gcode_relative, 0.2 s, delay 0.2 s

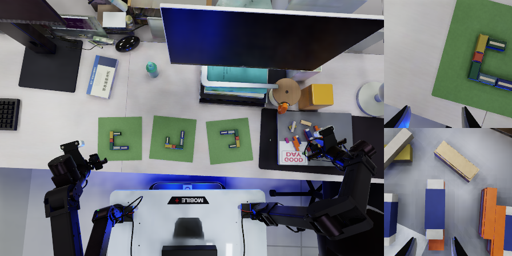R 294 -542 47, 46 19 -87, 39 -92 0, 30. L 240 372 130, 42 13 -90, 27 -96 -1, 44. Camera 273 4 958, 9 -3 -100, -1 -100 3

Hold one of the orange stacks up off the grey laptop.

T1 G91 G1 X0.0 Y0.2 Z-0.5 A0.0 B0.0 C0.0 S31.0
